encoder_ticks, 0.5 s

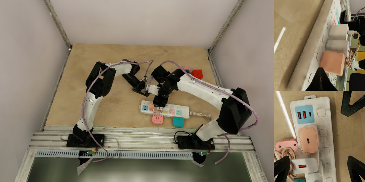R joints 43 88 66 -59 -7 -33, 211 -88 113, 4 19 -98, 97 -25 -1, 73. L joints -32 134 98 -65 62 23, 271 -34 64, -54 -71 -45, -41 -25 88, 0. Camera -157 41 838, 51 -1 -86, 1 -100 2
2532,3050,2804,1379,1973,1673,73,1687,3578,3164,1308,2758,2308,0

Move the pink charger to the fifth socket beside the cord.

2558,3070,2856,1342,1968,1642,74,1687,3578,3164,1308,2758,2308,0
